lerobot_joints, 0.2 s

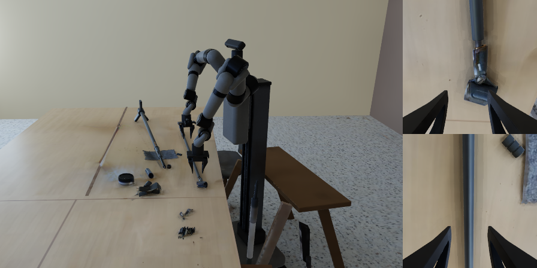R joints -50 82 -92 -138 12 42 -21, 211 -179 72, 3 20 -98, 99 -17 0, 39. L joints 27 148 17 -145 35 14 -23, 306 279 72, 2 1 -100, -97 26 -2, 43. Camera 822 1764 833, -32 -88 -34, -94 34 0
{"right_j1.pos": -49.9, "right_j2.pos": 81.6, "right_j3.pos": -92.4, "right_j4.pos": -137.5, "right_j5.pos": 12.4, "right_j6.pos": 41.9, "right_j7.pos": -20.6, "right_grip.pos": 43, "left_j1.pos": 26.6, "left_j2.pos": 148.3, "left_j3.pos": 16.9, "left_j4.pos": -145.4, "left_j5.pos": 34.8, "left_j6.pos": 13.6, "left_j7.pos": -23.5, "left_grip.pos": 48}

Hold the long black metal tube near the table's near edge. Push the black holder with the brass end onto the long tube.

{"right_j1.pos": -50.1, "right_j2.pos": 81.3, "right_j3.pos": -92.4, "right_j4.pos": -138.0, "right_j5.pos": 12.4, "right_j6.pos": 42.3, "right_j7.pos": -20.3, "right_grip.pos": 44, "left_j1.pos": 26.7, "left_j2.pos": 148.2, "left_j3.pos": 17.3, "left_j4.pos": -145.0, "left_j5.pos": 35.7, "left_j6.pos": 12.9, "left_j7.pos": -24.8, "left_grip.pos": 49}
